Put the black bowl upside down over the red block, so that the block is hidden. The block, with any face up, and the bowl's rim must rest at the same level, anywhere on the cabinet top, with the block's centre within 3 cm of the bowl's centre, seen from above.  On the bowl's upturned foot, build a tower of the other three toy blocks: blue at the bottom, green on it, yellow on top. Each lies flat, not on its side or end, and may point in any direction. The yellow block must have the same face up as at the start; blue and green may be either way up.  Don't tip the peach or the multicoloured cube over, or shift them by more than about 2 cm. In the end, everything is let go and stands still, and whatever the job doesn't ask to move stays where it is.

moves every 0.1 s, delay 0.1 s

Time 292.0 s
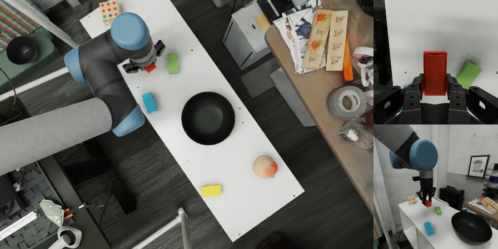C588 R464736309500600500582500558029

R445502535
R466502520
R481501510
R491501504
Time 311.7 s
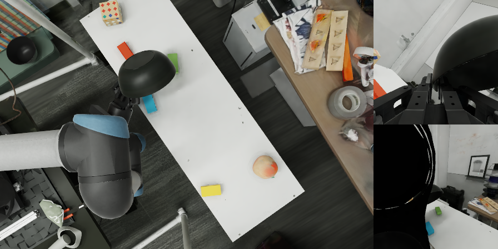C588 R455735302536473589568442455008

R478507510510490513492
R478507510510490513492
R478507510510490513492
R478508510510490513492
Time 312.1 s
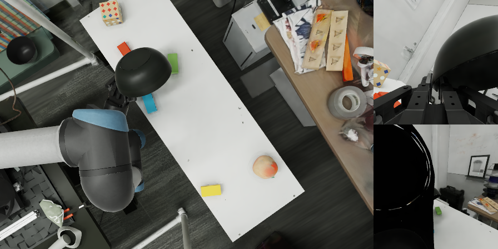C588 R450736305532469590577454457008

R478508509510490513492
R479508508509491512492
R479508508509491512492
R479508508509491512492
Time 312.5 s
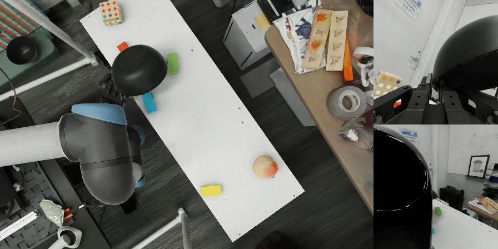C588 R445737307528465589585466460008

R478508509509491513492
R480508508509492512492
R479508508509491512492
R479509508509491512492
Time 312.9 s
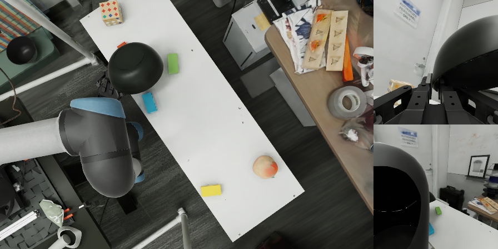C588 R440738309525461588591478464008

R478509508510490512492
R479509507509491511492
R479509507510491511492
R479510507510491510492
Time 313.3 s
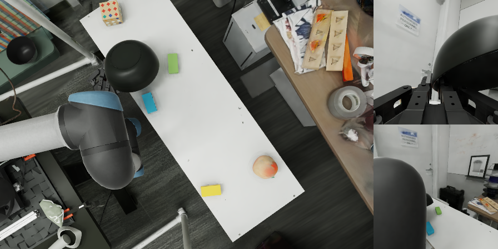C588 R435740311522456587595490470008

R479510507510490510492
R480510506510491510492
R479510506510490510492
R479511506511490510492
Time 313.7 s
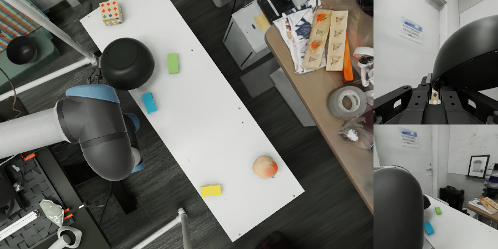C588 R429742313519450584598501478008

R478511506511490510492
R479511506511490509492
R479511506510490509492
R480511506510491509492
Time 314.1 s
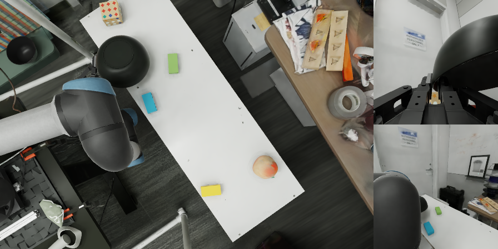C588 R425744314517444581599509486008

R480511505510491509492
R481510505509492509492
R484509504508493508492
R487510503507494506492
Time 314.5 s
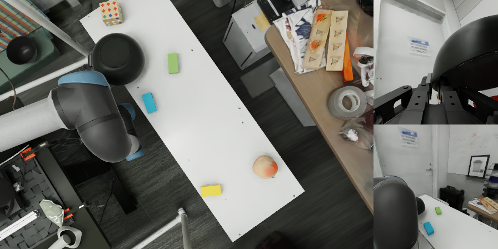C588 R420746316515438577598518495008

R490511502505495505492
R492512502504496503492
R493513501503497503492
R495513501502498502492
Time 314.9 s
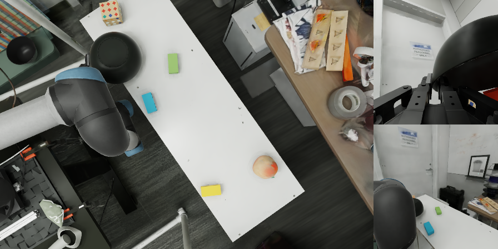C588 R418748316515436575598522500008

R497512500
R498511500
R499511500
R499510500
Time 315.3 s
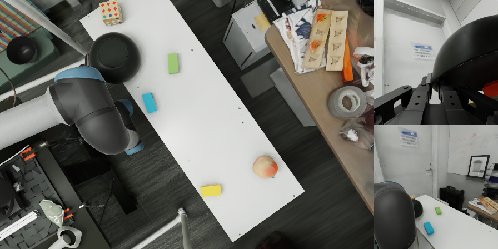C588 R417750317514435575597523501008

R499510500
R499509500
R499508500
R499507500
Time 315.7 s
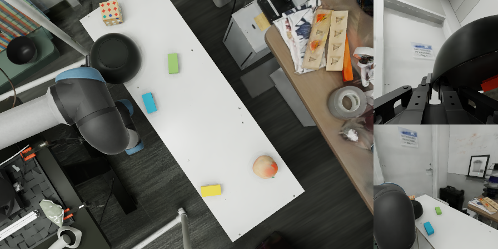C588 R417752317514435575597523502008

R500507500
R500507499
R500507499
R500507499
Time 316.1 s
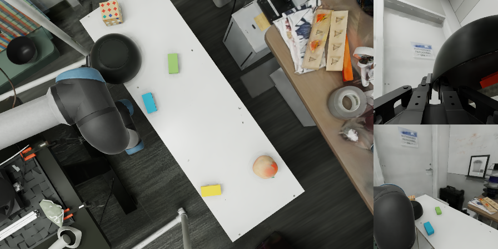C588 R417753317514435575597523502008

R500507499
R500507500
R500507500
R500507500
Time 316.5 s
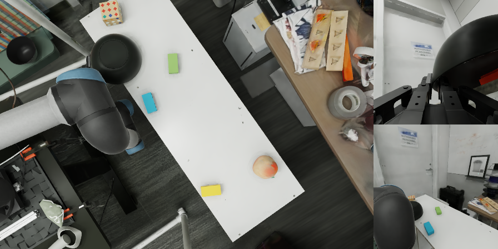C588 R417754317514435575597523502008

R500507499
R500506499
R500505499
R500504499
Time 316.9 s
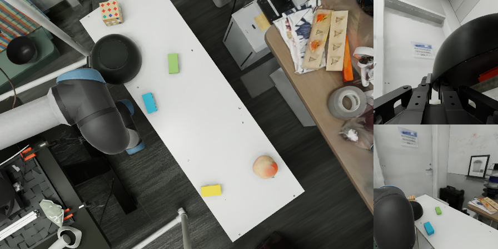C588 R417755317514435575597523502008

R500503499
R500503500
R500502500
hold
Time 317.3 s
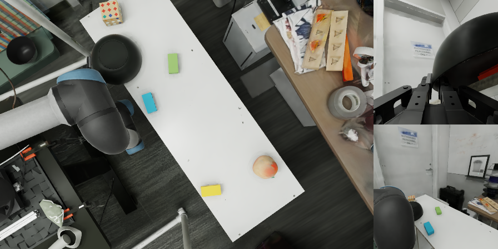C588 R417756317514435575597523502008

hold
hold
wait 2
R500499500500500500514
R500499500500500500509
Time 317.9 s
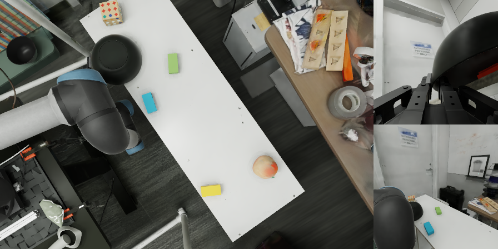C588 R417756317515435575597523501009

R500499500500500500509
R500499500500500500509
hold
hold
